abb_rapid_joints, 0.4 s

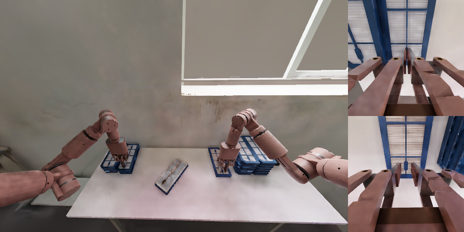R joints -46 74 74 -85 36 119 36, 461 -263 33, -1 0 -100, -1 -100 0, 21. L joints -128 -86 119 -96 -32 120 -57, 482 300 52, 0 1 -100, 2 -100 -1, 2. Torso joints 81. Base. Camera 54 0 645, 85 2 -53, 1 -100 -2
T_ROB_R: MoveAbsJ [-46.3,74.1,74.2,-85.1,36.4,118.6,35.5], vmax, fine, tool0;
T_ROB_R: g_MoveTo 21.0;
T_ROB_L: MoveAbsJ [-128.3,-86.5,119.4,-96.2,-31.9,119.8,-56.5], vmax, fine, tool0;
T_ROB_L: g_MoveTo 2.1;
Set_torso [80.9];
Set_base [0.0,0.0,0.0];

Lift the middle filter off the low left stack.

T_ROB_R: MoveAbsJ [-40.5,73.8,76.3,-86.9,38.8,126.9,37.1], vmax, fine, tool0;
T_ROB_R: g_MoveTo 22.5;
T_ROB_L: MoveAbsJ [-132.3,-90.8,123.0,-96.9,-33.5,123.6,-57.2], vmax, fine, tool0;
T_ROB_L: g_MoveTo 0.0;
Set_base [-0.1,0.1,0.0];
